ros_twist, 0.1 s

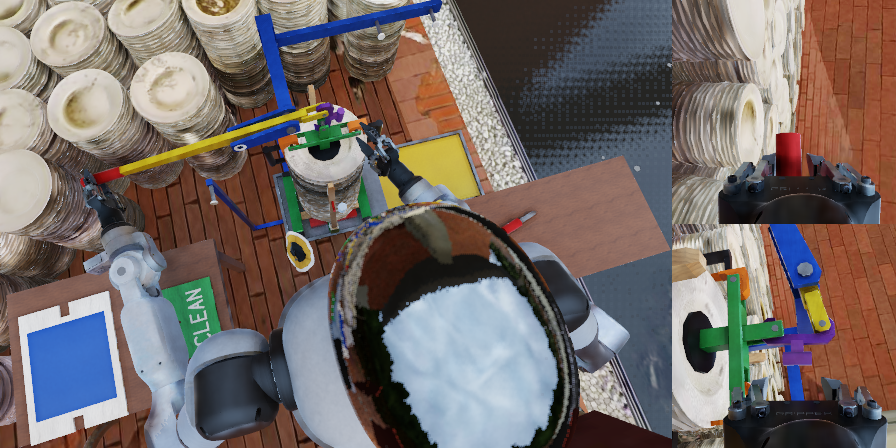R 440 -119 649, 92 38 -4, 10 -12 99, 59. L 527 537 622, 94 30 -16, 13 12 98, 34. Camera 50 58 1474, 22 -6 -97, -28 -96 0

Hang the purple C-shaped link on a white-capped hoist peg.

right_twist: {linear: {x: 0.015, y: 0.033, z: 0.001}, angular: {x: 0.08, y: -0.07, z: 0.02}}
right_gripper: {position: 0.060}
left_twist: {linear: {x: 0.000, y: 0.000, z: 0.000}, angular: {x: 0.00, y: 0.00, z: 0.00}}
left_gripper: {position: 0.033}
